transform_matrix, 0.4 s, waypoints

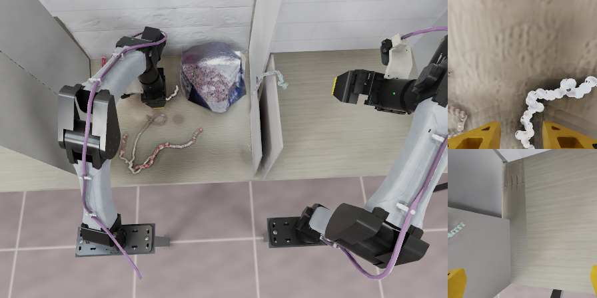R 274 -329 291, 52 31 -79, -1 -93 -37, 93. L 413 148 20, 0 0 -100, 100 4 0, 27. Camera -28 -31 878, 30 -2 -95, -5 -100 0
right matrix: 0.853 -0.012 0.522 0.274 -0.203 -0.928 0.311 -0.329 0.481 -0.371 -0.794 0.291; gripper: 0.093
left matrix: -0.036 0.999 -0.002 0.413 0.999 0.036 0.000 0.148 0.000 -0.002 -1.000 0.020; gripper: 0.027

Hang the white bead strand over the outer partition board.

right matrix: 0.853 -0.011 0.522 0.274 -0.203 -0.928 0.312 -0.329 0.481 -0.372 -0.794 0.291
left matrix: -0.028 1.000 -0.005 0.419 1.000 0.028 0.001 0.149 0.001 -0.005 -1.000 0.011; gripper: 0.028
